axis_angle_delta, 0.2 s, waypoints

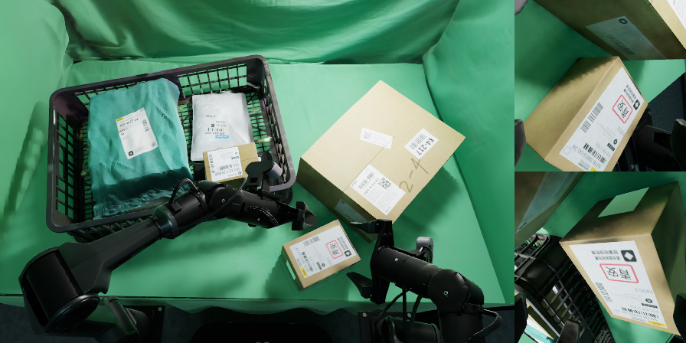R 160 -200 150, 42 48 -77, -88 3 -47, 100. L 220 -63 164, 5 -69 -72, -21 -71 67, 100. Camera 13 -10 886, 40 3 -92, 4 -100 -2

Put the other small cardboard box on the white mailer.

right position: -2.6 0.2 -3.1; rotation: 0.32 -0.88 -0.36 5.3
left position: -0.1 -3.8 -3.3; rotation: -0.09 0.19 -0.98 7.2
